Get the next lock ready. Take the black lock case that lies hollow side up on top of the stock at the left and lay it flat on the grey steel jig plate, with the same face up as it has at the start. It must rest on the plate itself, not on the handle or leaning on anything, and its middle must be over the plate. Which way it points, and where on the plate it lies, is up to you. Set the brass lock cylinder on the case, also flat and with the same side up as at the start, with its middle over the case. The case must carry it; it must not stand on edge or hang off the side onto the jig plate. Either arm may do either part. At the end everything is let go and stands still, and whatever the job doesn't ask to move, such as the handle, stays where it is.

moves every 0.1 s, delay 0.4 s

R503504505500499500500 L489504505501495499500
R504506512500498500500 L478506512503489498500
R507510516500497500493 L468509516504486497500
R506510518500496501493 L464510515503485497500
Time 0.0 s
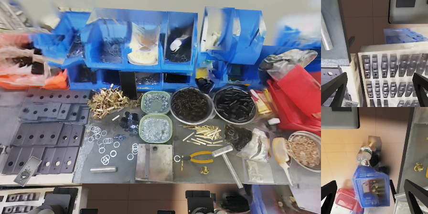C561 R525651241501600501501499600089e578563186 L434649242500600500499500400089e378563189

R506510519500496501492 L464510515503485498500e499492492
R508511518500497500500e496502509 L465510515503485498500e500492495
R506511518500497500494e495502509 L466507518504485497494
R505509519501497501500 L466505521505485497494
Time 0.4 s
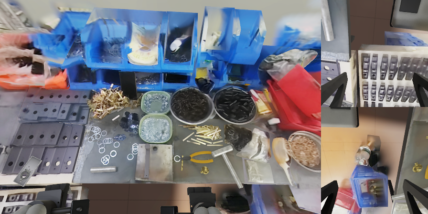C561 R528654244501600501498499600084e578564187 L427651245505600502512502401089e376563186

R504508520501496501494 L464509516504485498495
R506508521501496501495 L465511514503485498500
R506510519500496500493 L465509516503485498500
R506511518500497500500 L465508517504485498500
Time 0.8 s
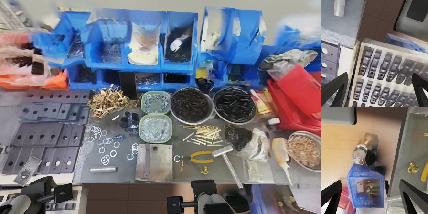C561 R532660250502600499494501600076e577566190 L415656251509599507533503406085e376561184

R505511518500497501494 L466509516504485497500
R506510518500496501500 L465509515504485497500
R506510518500496500494 L464508515503485498494
R506510518500497500500 L465508515503485498494
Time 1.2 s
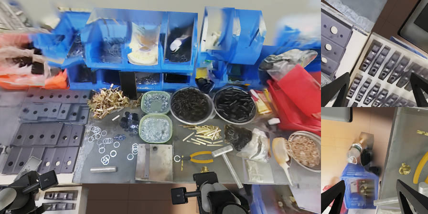C561 R535664257502600500490500599067e576569193 L403660256512599512552504415083e375563184

R505510518500497501493 L466509517504485498495
R506510518499496501495 L470510517504486497500
R506511518499496501494 L470510516503486497500
R505510518500497500500 L469508516503485497500
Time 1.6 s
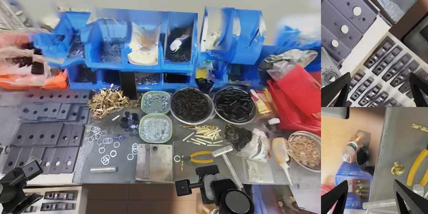C561 R539669264502600500485500599059e575573196 L389664262514598517569503428078e374565184

R501506511 L481505511503491498500
R500505509500498501500 L485505510503493499500
R502504511 L483504511503492499500
R505504512500498500495 L479503512503491499500
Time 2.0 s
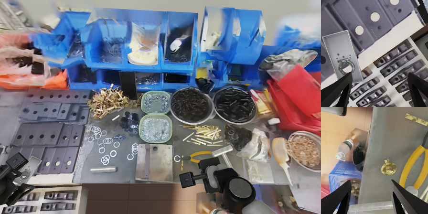C561 R543674271501600500481500598051e573578199 L377668267514596523583501444075e374570186

R501503508 L486502509502494499500
R499502507500499501495 L491502508502495499495
R500501506 L491502507501496499495
R501501506500499500500 L491501507501496500500
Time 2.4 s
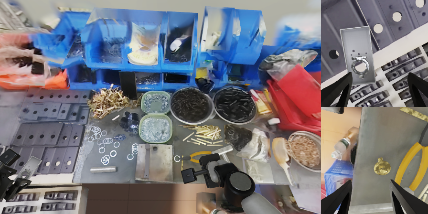C561 R544677274501600500479500598049e571581201 L370671270514595527589500454075e375573188

R500500506 L492500506502496500500
R499500505 L493500505501497500500
R500499505 L492501504501497500500
R500500505 L493499506501497500500
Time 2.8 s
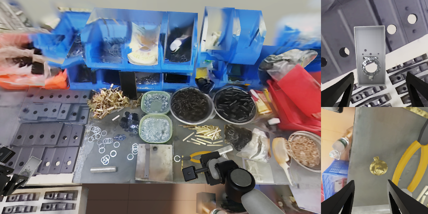C561 R545679276501600500478500597043e570582202 L366672273513595530592500460071e375576189

R500500505500499500500 L493500505
R499499504 L494499504501498500500
R499498503 L497499502
R499497503 L497499502
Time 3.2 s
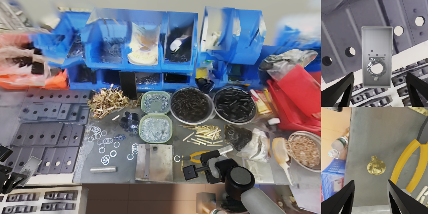C561 R546679277501600500477500597043e570583203 L363673274513594531593499464071e375577190

R499498503 L497497502
R499499502 L497497503
L497497503
L498498502
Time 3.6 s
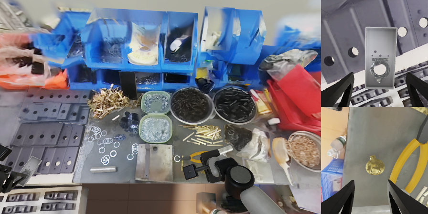C561 R546680278501600500476500597043e569584203 L362673274513594531594499465071e375578190

L499499501
hold
R498506501500499500495 L503507503500501500500
R496511501500500500495 L505513505500503500500
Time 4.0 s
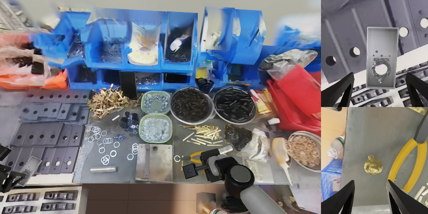C561 R546679278501600500476500597043e569584204 L362673275512594531594499466071e376578191

R494514500 L507514506500503500500
R496508500 L506510502
R499506502 L504508502
R501506504 L501507503
R500507503 L502508502
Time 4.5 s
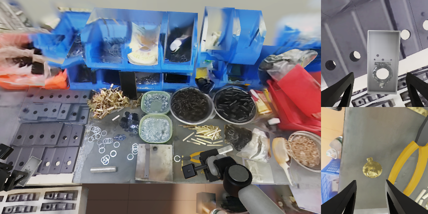C561 R545682278501600499475501597038e568585204 L362675276512594532593500464071e376580192

R498507501 L503508501
R499505502 L502507501
R499505503 L502506502
R499503503 L502505501
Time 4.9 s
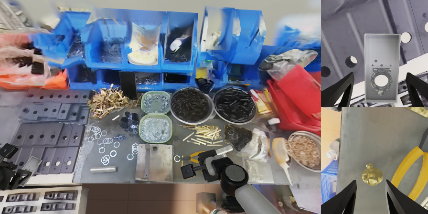C561 R545685278502600499476502597038e567587205 L363678277512594532593500464071e377583193

R499503502 L502504501
R499503502 L501505501
R500502502501500501473 L501504501500501500467
R499501502501500501473 L501502500500501500467
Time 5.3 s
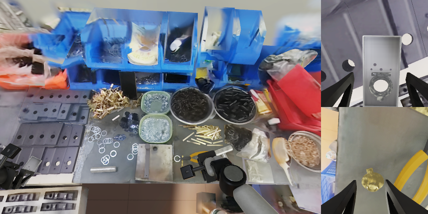C561 R544687278502600499476502597038e566589205 L364681278513594531593500464071e378585194

R500501501501500500483 L501501499500501500480
R499501501501500500483 L500501499500501500487
R499500502501500500483 L500501499500501500487
L501501499500501500487
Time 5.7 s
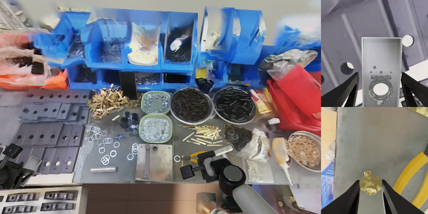C561 R544688279501600499476502597029e566589206 L364682278513594531593500464054e378586195

hold
hold
hold
hold
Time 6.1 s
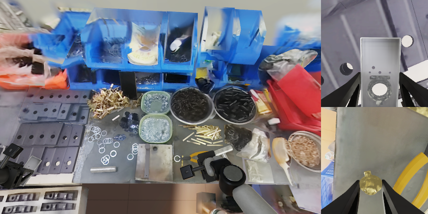C561 R544688279501600499476501597029e566590206 L364682279513594532593500463051e378586195

R501495500 L502488500
R500491500 L505475500
R501487500 L511468500
R501483500 L512465504
R501486498499498501490 L521476505502501501490
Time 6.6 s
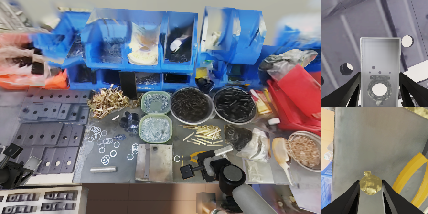C561 R544688279501600499476501597029e566589206 L365682278513594532593500463051e378585194

R502490497499495500490 L528489502501503501490
R501493495498493500490 L533496500500503501490
R500492496498491500490 L534497501500502501490
R502492498499490500490 L534494504501502501490
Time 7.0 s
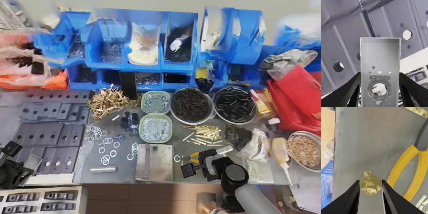C561 R545684280501600501475499597029e567587205 L372672278515594531592498461051e376579192

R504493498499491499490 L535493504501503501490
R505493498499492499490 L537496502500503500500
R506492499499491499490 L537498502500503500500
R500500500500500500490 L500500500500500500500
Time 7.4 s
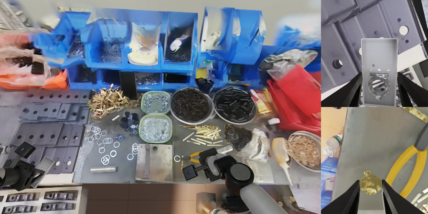C561 R545681279500600500466500594029e568585204 L384671277516594530591498458041e376578192

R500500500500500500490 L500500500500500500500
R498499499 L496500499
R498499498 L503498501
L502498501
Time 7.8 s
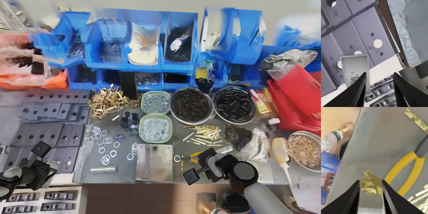C561 R545679279500600500455500589029e569584204 L398671277518594530589498454036e377579193

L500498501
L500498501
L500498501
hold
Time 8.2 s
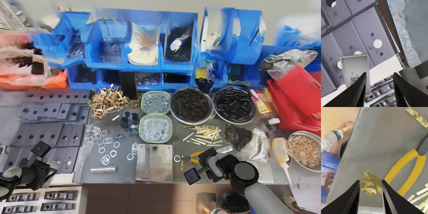C561 R545679279500600500455500589029e569584204 L397671277518594530589498454036e377579193

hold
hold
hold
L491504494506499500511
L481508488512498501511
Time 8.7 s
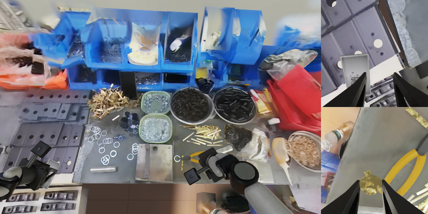C561 R545679279500600500455500589029e569584204 L397671277517594530589498454036e377579193

L471514480511497502519
L470515479508497502514
L479508487508498501508
L486505492506499501500
L488504493504499501511
L490505492504499501511
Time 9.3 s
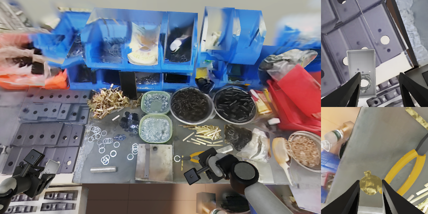C561 R545679279500600500455500589029e569584204 L392673274517588544590505456055e374577187

L490504493504499501506
L490504494503499501500
L491502495503500501500
L491503495
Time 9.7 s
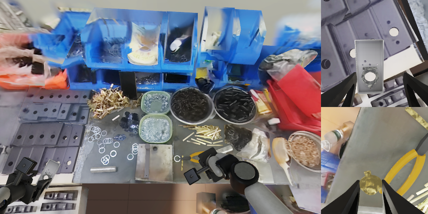C561 R545679279500600500455500589029e569584204 L387675272516584552591508459066e373576184

L491503494502499502500
L492503496503499501500
L492503495
L495501497
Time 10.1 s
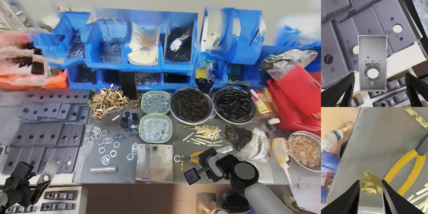C561 R545679279500600500455500589029e569584204 L385676270515582555591510460069e373575182

L494500498
L495500499
L495500499
L495500499
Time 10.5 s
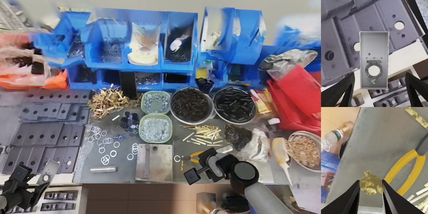C561 R545679279500600500455500589029e569584204 L384677269515580558591511461069e373575182

L496500499
L498500499
hold
hold
hold
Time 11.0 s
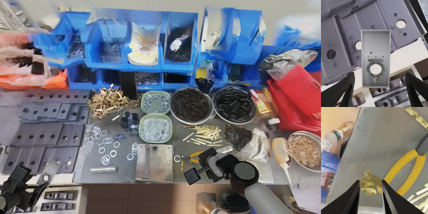C561 R545679279500600500455500589029e569584204 L383677269514580558591512461069e372575181

hold
L500507506500500500492
L499514510500500500492
L503512508500500499495
L508512506
L505511507
L504511508
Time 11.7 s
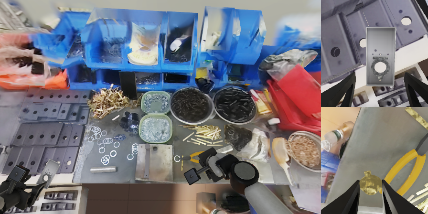C561 R545679279500600500455500589029e569584204 L381678270512580558591514462063e373576182

L506507504
L505506503
L504506504
L504506505
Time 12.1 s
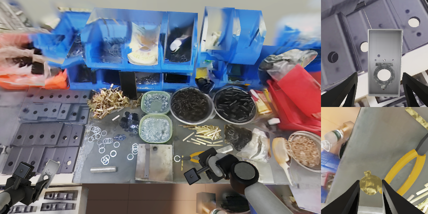C561 R545679279500600500455500589029e569584204 L381682272512580559591514462061e373581184

L505506504
L506508502
L506508500
L506509498498501498500
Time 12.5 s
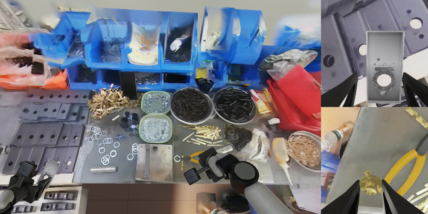C561 R545679279500600500455500589029e569584204 L381684274512580559591514462061e374584185

L507511498497501498500
L507511497497501498477
L507511494497501498477
L500500500500500500488
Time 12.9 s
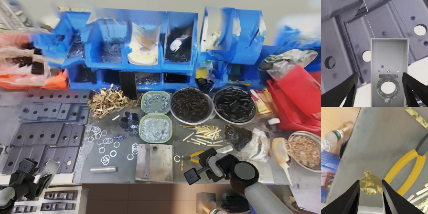C561 R545679279500600500455500589029e569584204 L381684277512579560591515462061e374585185

L500500500500500500500
L503500501
L503501500
L503500501
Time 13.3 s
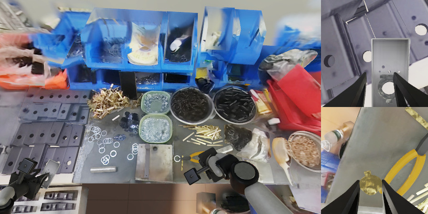C561 R545679279500600500455500589029e569584204 L381685277513579560591514461036e374586186

L504496500499500500500
L507492499498500500500
L512493502494500500519
L511493508493499501519
L512494511495499501511
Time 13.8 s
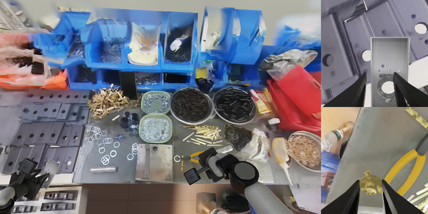C561 R545679279500600500455500589029e569584204 L381685276513580559591514461036e375586186

L513499510496499500507
L509501509497499500506
L505501508498499500500
L504500506
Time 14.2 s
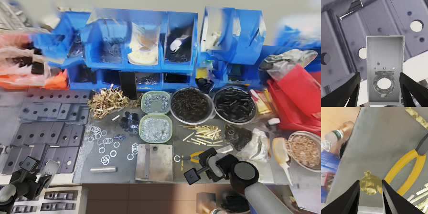C561 R545679279500600500455500589029e569584204 L383684276511585552591513460054e375584187

L504501506
L503502505
L503502505
L503503504
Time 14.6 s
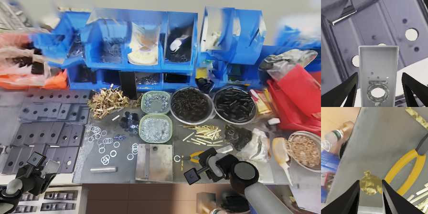C561 R545679279500600500455500589029e569584204 L385684278510587548591511461059e376586189

L502503504
L503501503
L503500502
L503500501
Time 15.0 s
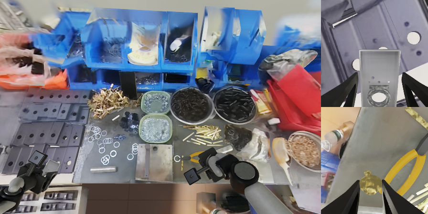C561 R545679279500600500455500589029e569584204 L385685279509587549591512461059e377588190

L503500502
L503500502
L503500501
hold
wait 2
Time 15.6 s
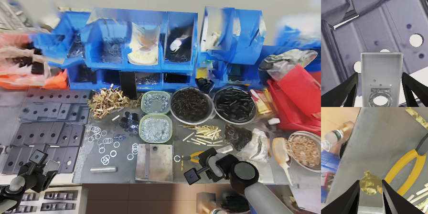C561 R545679279500600500455500589029e569584204 L385686280509587549591513461059e377588191

L501500500499501500478
L501500500499500500478
L500500500500500500487
L500500500500500500487
L499500500500500500487
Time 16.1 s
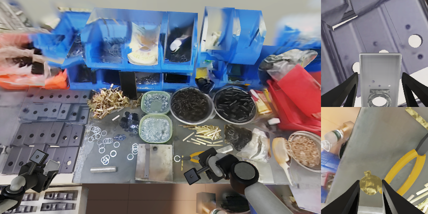C561 R545679279500600500455500589029e569584204 L386686280509587549591512461055e377588191

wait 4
R501499500 L501487500
R501497500 L503475500
R502497500 L506463503
R503496499 L505461504
R502496500 L515471503500501502490
